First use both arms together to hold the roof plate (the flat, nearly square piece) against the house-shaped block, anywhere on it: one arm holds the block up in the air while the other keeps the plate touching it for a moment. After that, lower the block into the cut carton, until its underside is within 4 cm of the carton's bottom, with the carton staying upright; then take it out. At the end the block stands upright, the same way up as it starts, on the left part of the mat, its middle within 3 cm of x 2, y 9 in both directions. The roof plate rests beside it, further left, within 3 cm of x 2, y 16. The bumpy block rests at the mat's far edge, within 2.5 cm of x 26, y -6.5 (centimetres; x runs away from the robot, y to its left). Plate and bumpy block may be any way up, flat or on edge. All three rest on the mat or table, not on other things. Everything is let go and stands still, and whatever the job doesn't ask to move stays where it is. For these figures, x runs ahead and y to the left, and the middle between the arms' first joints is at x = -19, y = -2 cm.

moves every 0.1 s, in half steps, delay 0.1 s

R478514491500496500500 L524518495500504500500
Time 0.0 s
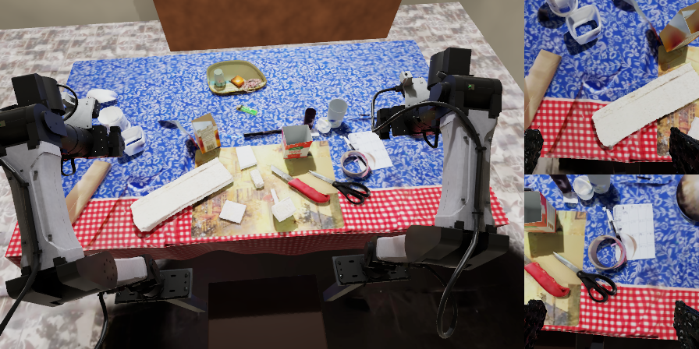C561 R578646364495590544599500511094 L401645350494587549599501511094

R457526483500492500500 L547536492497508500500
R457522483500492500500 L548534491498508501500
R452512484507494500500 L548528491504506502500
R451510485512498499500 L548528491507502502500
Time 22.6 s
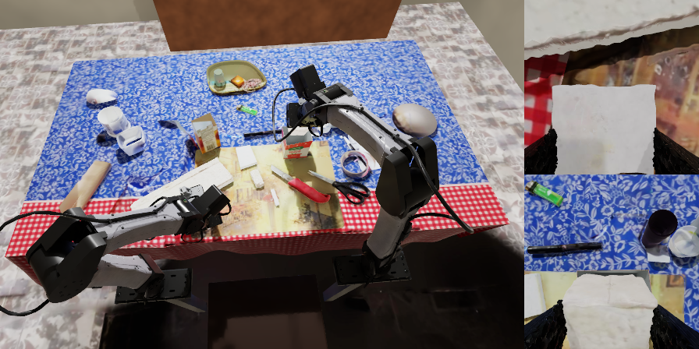C561 R524678399488585552599508510059 L449720333491591540594495533066

R500496503 L486502488496500505518
R498496501 L487502490496500505512
R498496501 L487502490495500504500
R498496501 L489502489
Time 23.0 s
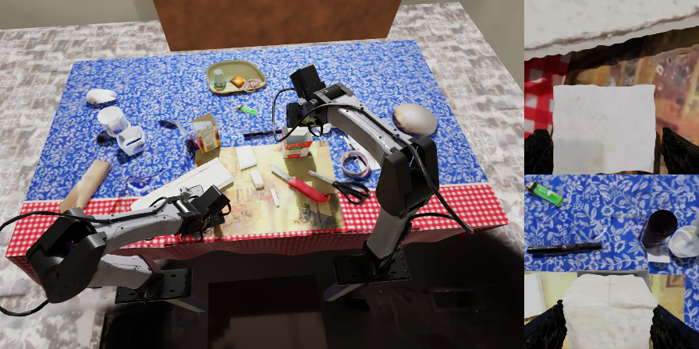C561 R524678399488585552599508510059 L448720333490591540594496533083

R498496501 L489502489
R498500501 L490476490
R498504501 L489448489
R500512500497500500500 L499420498
R500518500495500496500 L515398513
R502526499492500496500 L522394516
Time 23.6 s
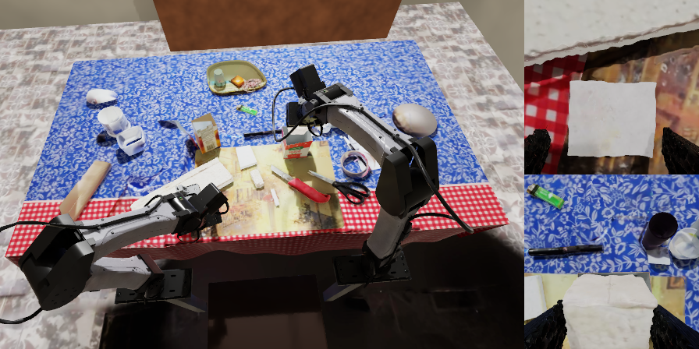C561 R524678399488585552599508510059 L448712333489591540594497533083

R500520497495500496500 L511430504
R502518496495500496500 L523456513498498504495
R502520496495500496500 L540474525501498504495
R500526497492500496500 L562472548505498504500
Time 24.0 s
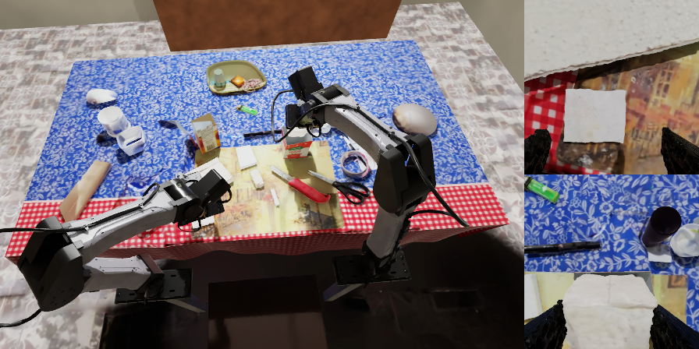C561 R524681400489586550599507510059 L451704336487591538594498535080

R500526497492500496500 L555474541507498502500
R500528497492500496500 L557474544508498501495
R502526496492498496500 L562478548510498500495
R502528496492500496500 L575478558511498501500
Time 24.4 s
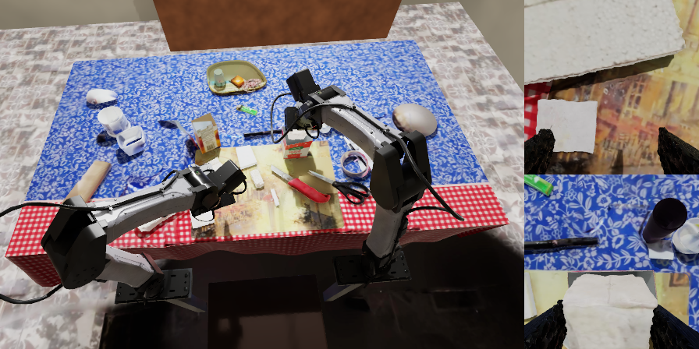C561 R524686400491588547599506509059 L461702344485590540593499536075

R502524496493498498500 L560482545508500501500
R502526496492498496500 L561480546510498500495
R501528494492498496500 L563480550510498500495
R501534494491498495500 L578480559511498501495
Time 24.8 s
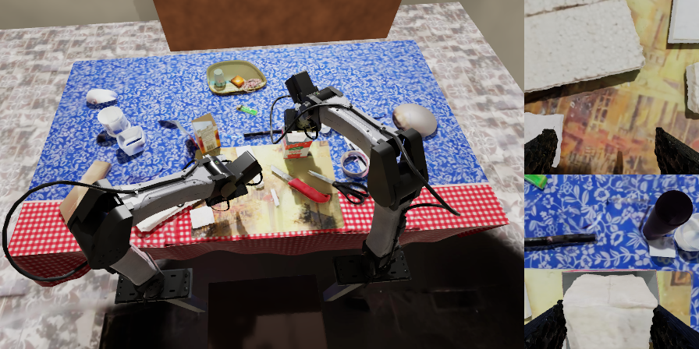C561 R524688400492589545599505509059 L469701351484589543593499537071

R501528494492498496500 L561484544508500501500
R501526494492498496500 L556484540508500504494
R501526494492498496500 L559484543508498504494
R501530494492498496500 L574482554508498504500
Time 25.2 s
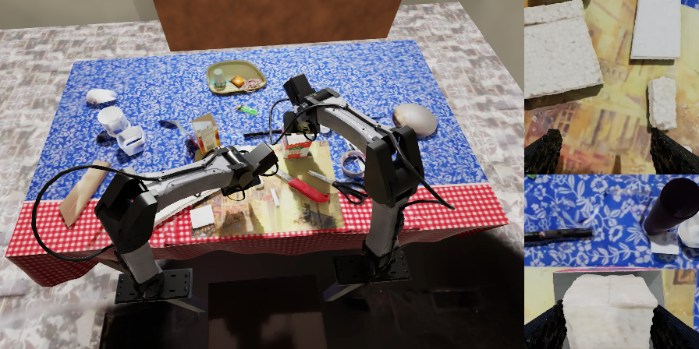C561 R524692400493590542600503509059 L478700359483587546593498538064

R501526494492498496500 L558488539506500505500
R501522494493498498500 L545504529506500505500
R501520494493498498500 L534514522506498508500
R501520494493498498500 L538520524506498505500
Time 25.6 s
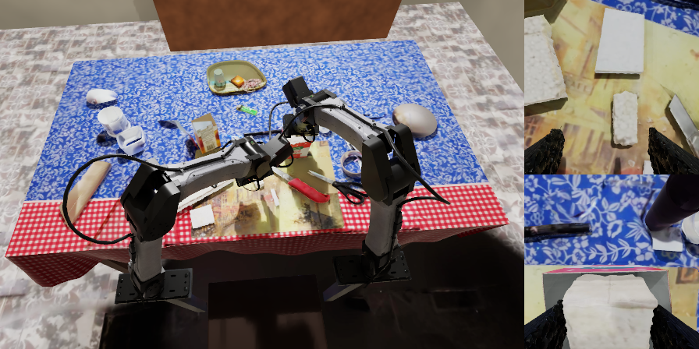C561 R524695400495591540600502509059 L486702366481585548592498539064

R501520494493498498500 L540518522506500505500
R501516494493498498500 L528516514507500502500
R501512494 L523512510508500501500
R501508494 L520512507510500500500
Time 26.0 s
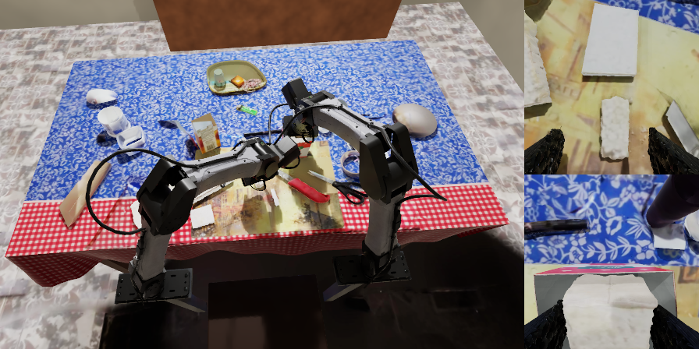C561 R524697400495592539600501509059 L488705368478585549592500540064

R501506494 L519516505510500500500
R501508494 L517522502508500501500
R502508493 L514528499507500502500
R501508494 L513530500
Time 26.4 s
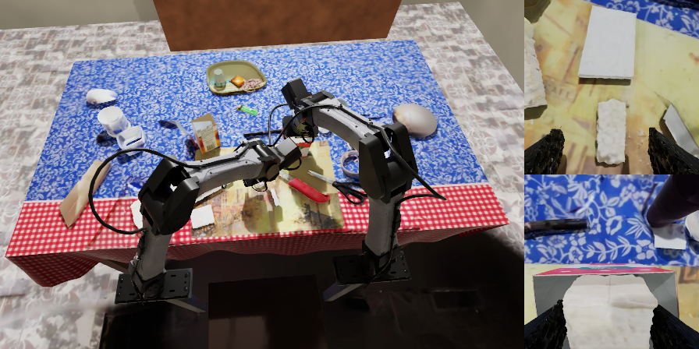C561 R524698400495592539600501509059 L488707368478583551592499540064

R501508494 L513524500
R501508494 L513516500
R501508494 L513510500
R501508494 L512510499
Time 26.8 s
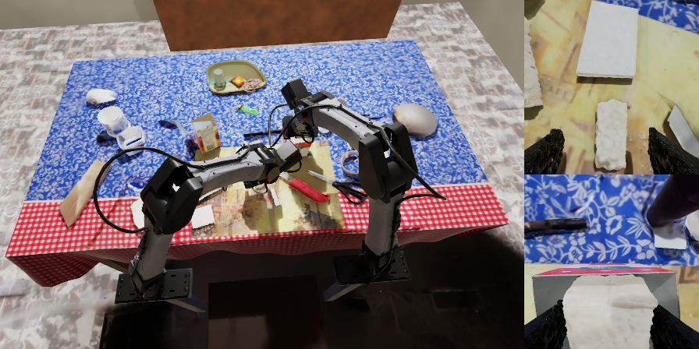C561 R524698400495592538600501509059 L489709369478583551591499541064

R501506494 L512510499
R501508494 L510510497
R501506494 L510510497
R501508494 L510510497
R501508494 L510510497
R501506494 L510510497
R501508494 L510510497
R501508494 L506506498
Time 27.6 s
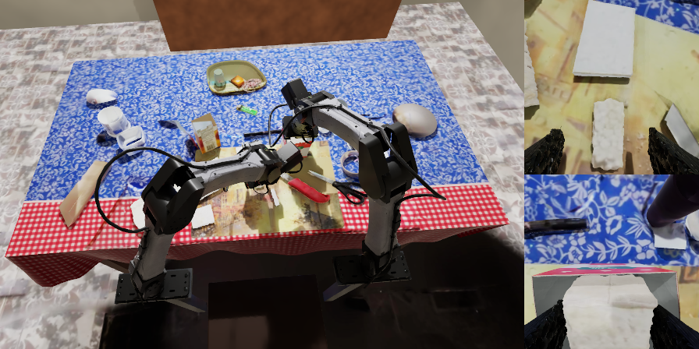C561 R524698400495592538600501509059 L490709368478582552592499540064

R501508494
R501506494
R501506494
R501506494
R501506494
R501506494
R501506494
R501506494
R501504494
R500504493
R500504493
R500504493
R500504493
R500504493
R500494493500500500490 L500516500
R500484493501500502490 L502530499
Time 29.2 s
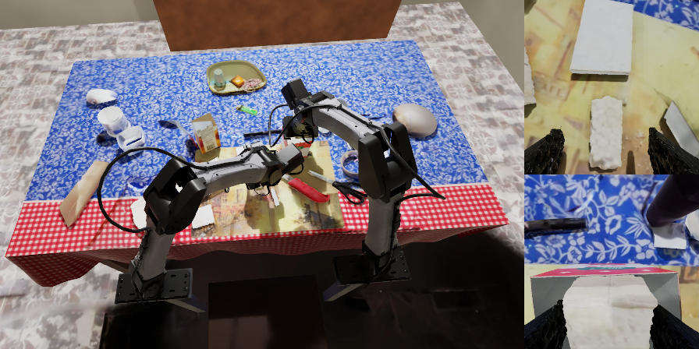C561 R524698400496592538600501509058 L490710368478582553592499540064

R500464493505500504490 L502546499
R500444493509500505490 L502554499
R501416492516498511490 L503552500
R501388492523498513490 L506548501
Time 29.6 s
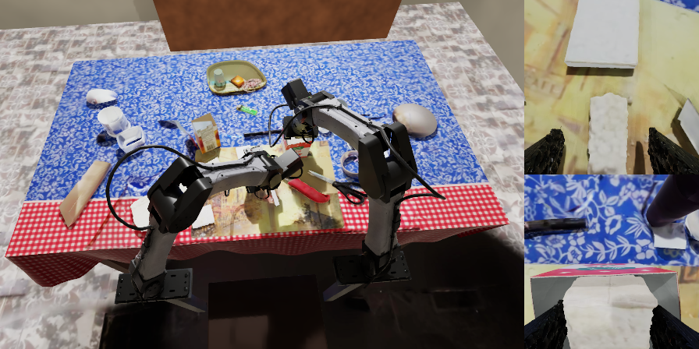C561 R524697400495592539600502509058 L489718368477582552592501540064

R503370488527498515490 L507530502
R505372484527500515490 L507516502
R507396482521500511490 L503512500
R507414482517500509490 L500512497
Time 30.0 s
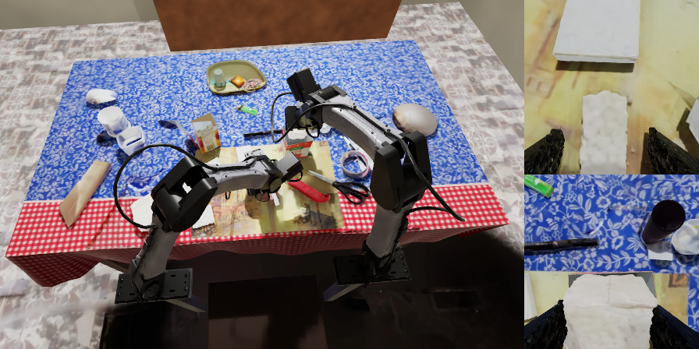C561 R524679400489585551599508509058 L490720369478581554592499540064

R505442484510498507490 L500512497497502500460
R505458486506498505490 L499512496497502500460
R505468486505500504490 L502512496497502500460
R505470486 L501512494494502499471
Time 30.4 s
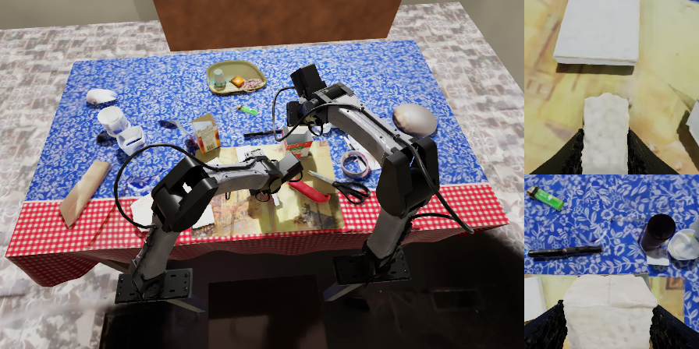C561 R524677400488584553599509509058 L490720369477581555592499540030

R505470486 L501512494494502499471
R505470486 L502512496494502499471
R507468480504494502490 L504504495494518499490
R509468473500490500490 L504496495494534499490
R517468459499486498490 L504480495494548499490
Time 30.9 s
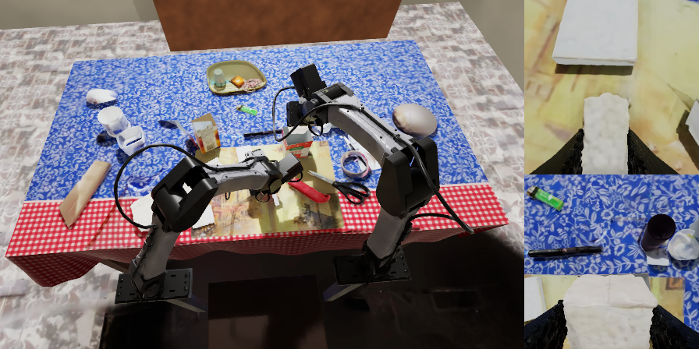C561 R524677399487584553599508511058 L490720369479580557594499535030

R522470450498484497490 L506464495493554498490
R527470436498482497490 L510442497492560496490
R528476425496482495490 L515422503494562495490
R528480418494482495490 L521408521497562492490
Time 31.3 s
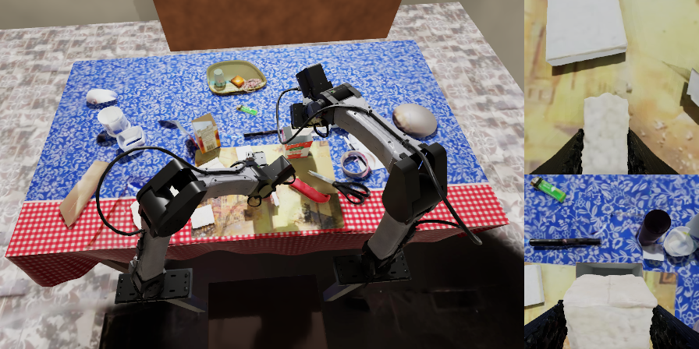C561 R527674394486585551598506517058 L489718367490582556599504511030

R527482416494482495490 L527402535500562490490
R520486414494480495490 L528420549501564492490
R513490412494480495490 L531434560501566492490
R503492412494480495490 L538442572503566490490
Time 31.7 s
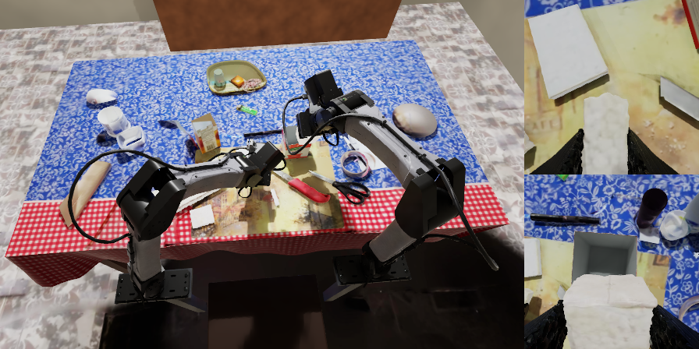C561 R531673384485586548597504523058 L488711372503584554599505486030

R494494411492480496490 L548442579506568485490
R484498411491480495490 L553450583506570485490
R480500412491480495490 L550468578504570489490
R475504416491482495490 L547476575503570490490
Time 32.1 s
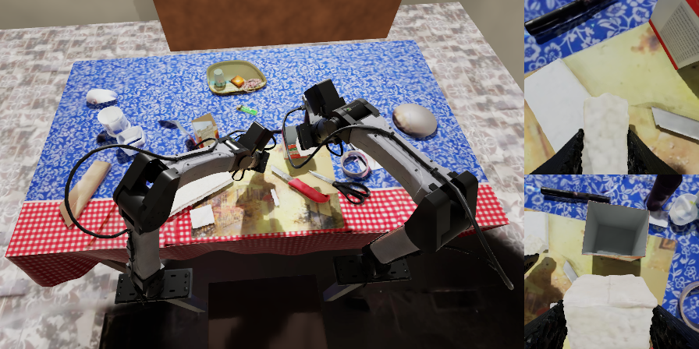C561 R527673373482588543594503534058 L491708385520585549590503457030

R477504417492484493490 L546474573504572489490
R477504421492486493490 L545468571504572489490
R480504425494488495490 L540470565503572490490
R486502433494490495490 L536492553500564490490
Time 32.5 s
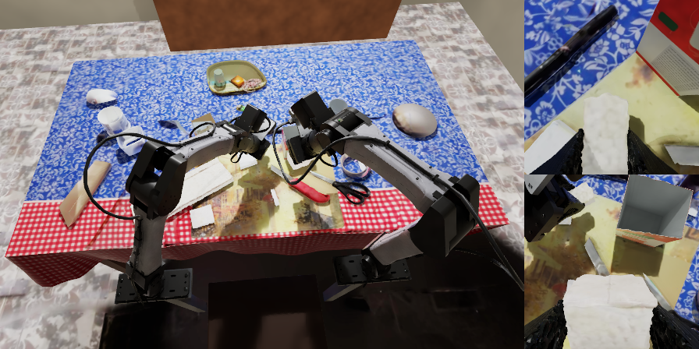C561 R520674364479590538590503543058 L495708397532584544578503437030

R494500439495492494490 L529512538498558491490
R504498456495496494490 L523512517497544492490
R510496464498498494490 L520516503498532491490
R515494471498498494490 L520506500500522490490
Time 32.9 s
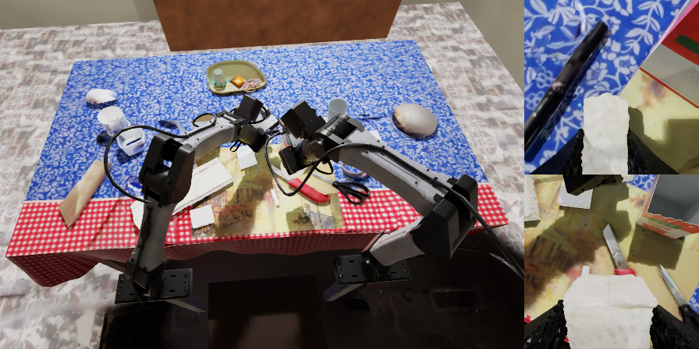C561 R517675359479591535588502548058 L496714402539585536565502424030

R511494471498498494490 L520504503503516488490
R512492473 L518510504502512486490
R512492476499498496490 L516512505502512486490
R513490480 L516510505500510487490
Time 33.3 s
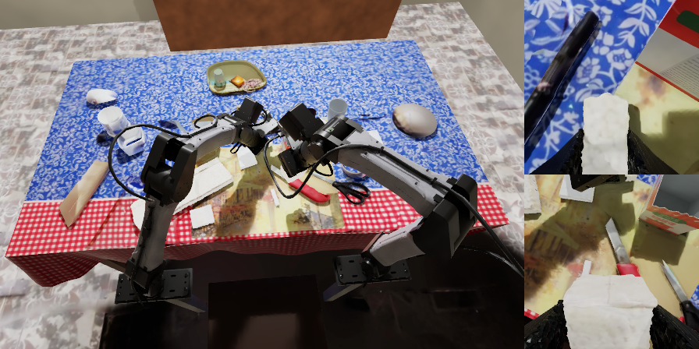C561 R517676357479592533587502550058 L497717401540585534563502422030

R512490483 L516504508503510488490
R512490483 L515502506503510488490
R511490484 L515504506503510488490
R512490483 L514506505503510488490
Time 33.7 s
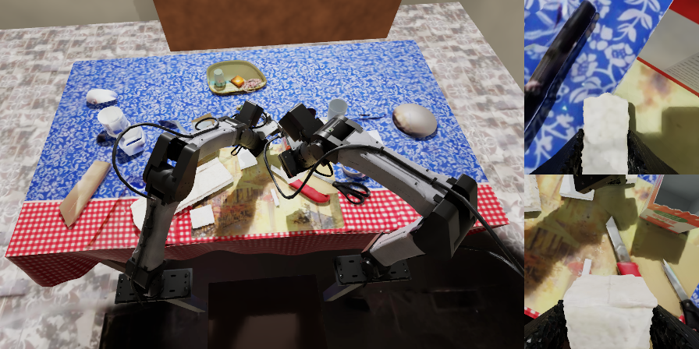C561 R517676357479592533587502550058 L497719402540584535563503422030

R511490484 L512506503500510487490
R513490485 L511506501499510488490
R513490485 L509506498498508491490
R512490486 L508504497497508492490
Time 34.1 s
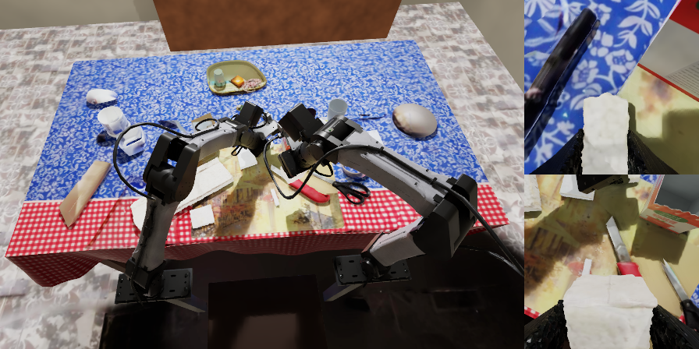C561 R517676357479592533587502550058 L498720403542583536562503422030

R512490486 L508504497497508492490
R513490485 L506504498497508492490
R512490486 L506504498497508492490
R512490486 L508504497497508492490
R513490485 L508504497497508492490
R513490485 L506504498497508492490
R513490485 L508504497497508492490
R512490486 L508504497497508492490
R513490485 L508504497497508492490
R512488486 L508504497497508492490
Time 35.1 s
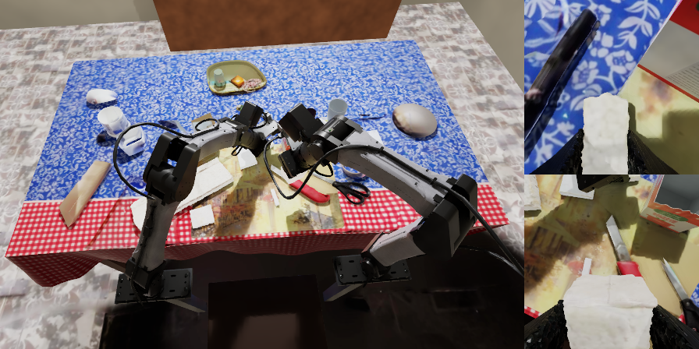C561 R517676356480593532587502550058 L498720403542583536562503422030

R510488487 L506504498497508492490
R509488488 L506504498497508492490
R510488490 L505504496498506494490
R510488490 L505504496496506495490
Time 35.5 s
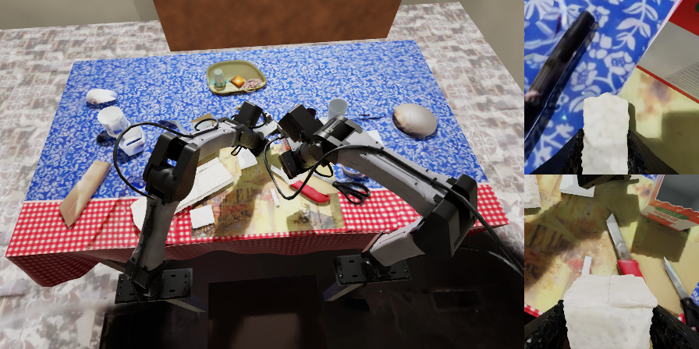C561 R517676356480593532587502550058 L498720403544583535561501421030

R510488490 L505504496498506497490
R510488490 L505504496498504497490
R510488490 L505504496498504497490
R510488490 L505504496498504497490
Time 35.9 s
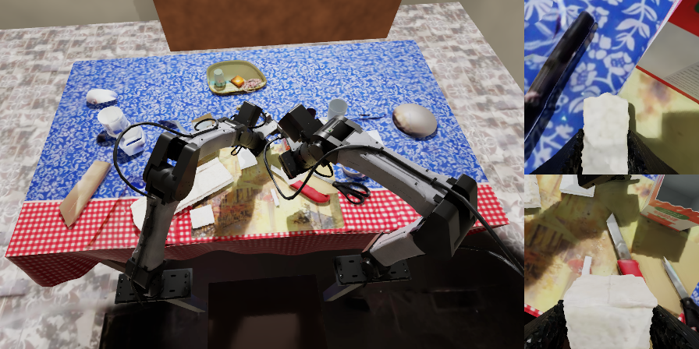C561 R517676356480593532586501550058 L499720403544583535561501421030

R510490493 L505504496498504497490
R508496497 L505504496498504497490
R506502498 L505504496498504497490
R504504499 L505504496
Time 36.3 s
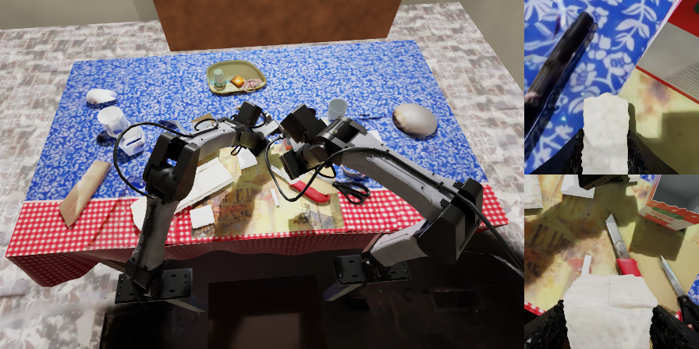C561 R518674355480592533587501550058 L499720403545582535561501421030

R502504499 L502504496
L502504496
L502504496
L500502497
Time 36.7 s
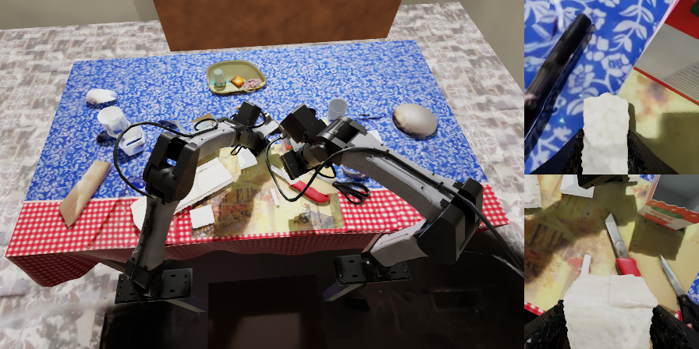C561 R518674355480592533587501550058 L499720403546582534560500420030

L500502497498502501524
L500502497498500501524
L500502497498500501522
L499504496
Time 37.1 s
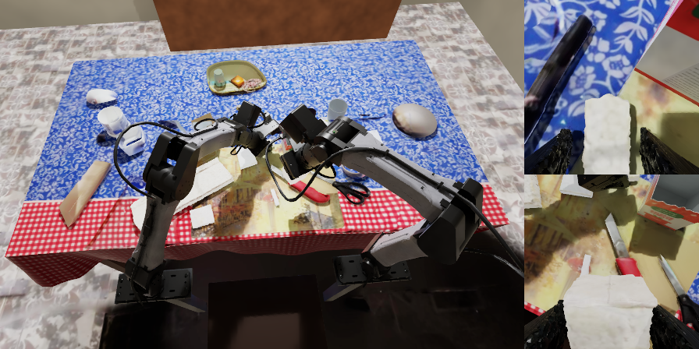C561 R518674355480592533587501550058 L499720403546582535560500420052

L499504496
L499504496
L494478492
L487454490
L481426485498500501507
L477396480498500501507
L470370478
L477374490505500496500
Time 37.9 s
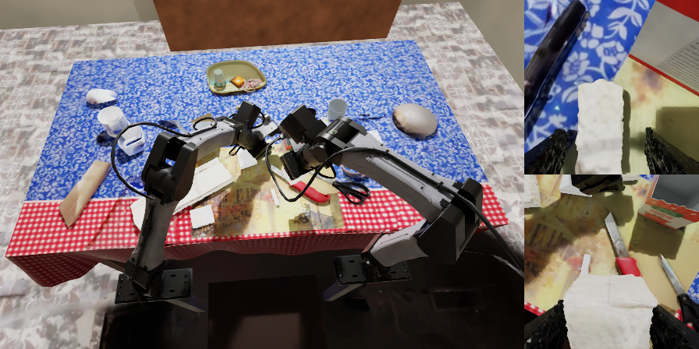C561 R518674355480592533587501550058 L496718398543586528559497420059

L468360494512494493500
L458358492514490492500
L444358480512486493500
R492504499 L432372467509482495508
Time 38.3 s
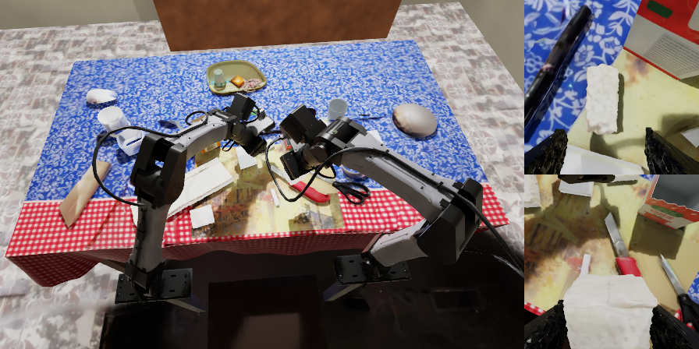C561 R518674355480592533587501550058 L490705396543585531561498421061

R482506496 L424392460508478497508
R475508494500502500490 L419408457504474499500
R480508500 L438426472506478498500
R478510504 L435424474507476500500
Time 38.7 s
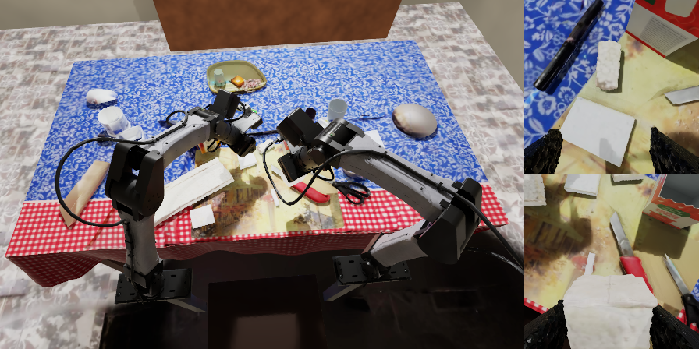C561 R516675352480592533586501550058 L482698390542585532566496425066

R475510507500506500490 L428424472508474501500
R467510503 L415420462508470501500
R472506506 L432422474510476500500
R469502509502506503490 L432422474510474500507
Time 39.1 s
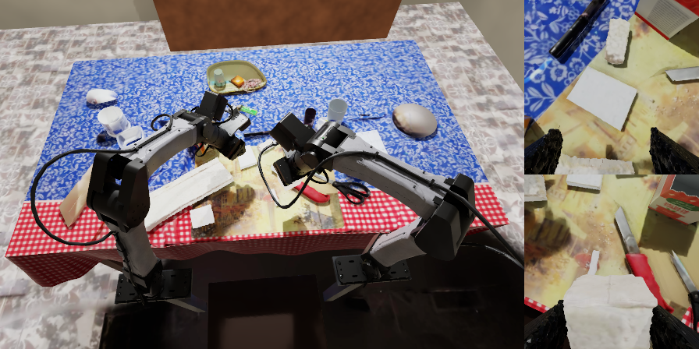C561 R514677351482593531587500550058 L473694384539585535572495431066

R464500512504506505490 L428428469508474501507
R456500509504506505490 L413430456505470504500
R460494513505504506490 L429434466507476502500
R454490515507506510490 L427432468510476503505
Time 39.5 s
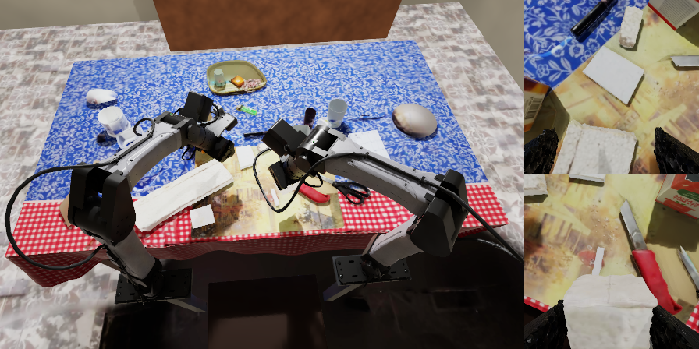C561 R511680349485594530588499548058 L463687380535585538579495438073

R445490514507506510490 L424438463507474502505
R434494513507506510490 L411440453505472504500
R444492516507504510490 L428442465508476504500
R439494516509506511490 L428444465508476504500
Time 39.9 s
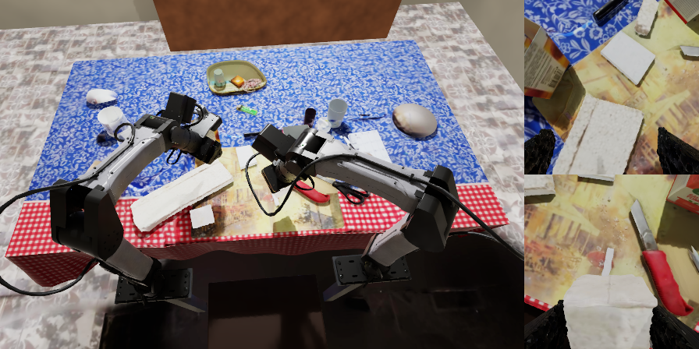C561 R506682347486594530588498547058 L453683375531586541584495445077

R433496514509506511490 L422450461505476504500
R416498509509506511490 L406450454504472505500
R431496512509506511490 L427452461505476504500
R433496514507506512490 L430452458506478505507
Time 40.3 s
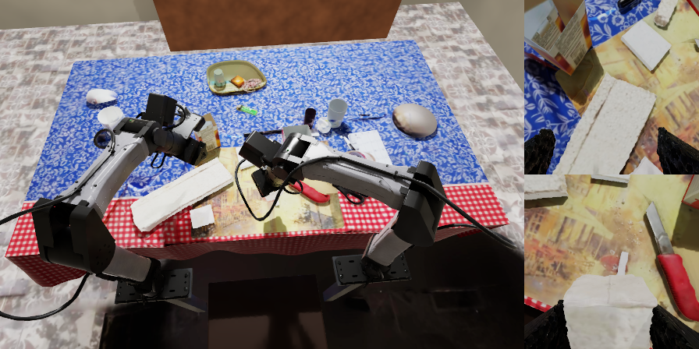C561 R499684345486594530588498547058 L443679371527586543589495454078

R431496512507508512490 L424456457505478506507
R416500509507506512490 L407458451502474506500
R432500510506506511490 L427458461505480506500
R435500510506506511490 L433460456505482506500
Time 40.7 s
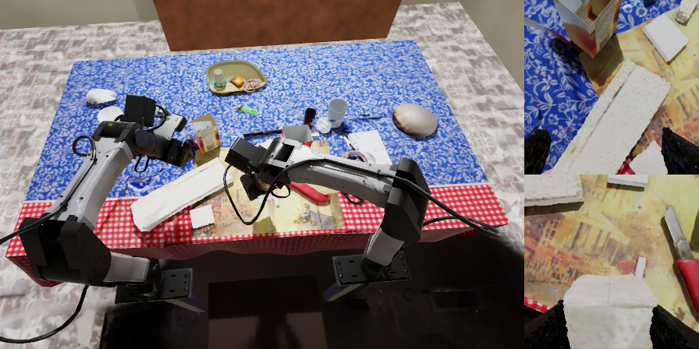C561 R491686344486594531589498546058 L432677367521587545593495464083

R433498511507508510490 L429460451505484506500
R419502507507506510490 L413458446505480506500
R435504507506504508490 L435460454505484506500
R442504507503506508490 L443460453505488506508
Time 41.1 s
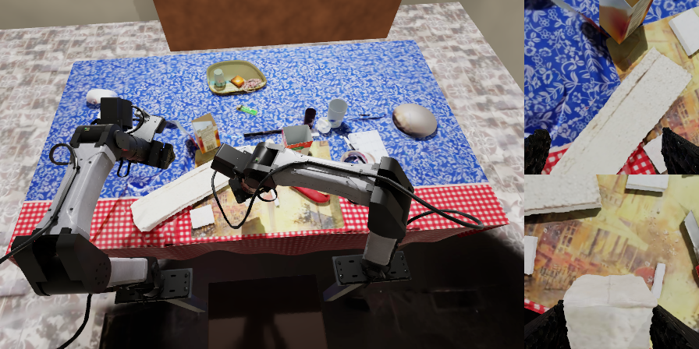C561 R484688343486594531589498545058 L420674362515588545597497474085

R445500510505508509490 L441460452504488505508
R434502506505506509490 L424452447506482505500
R448504505505504506490 L444450457508486504500
R445510504504506505490 L451444459509486505500
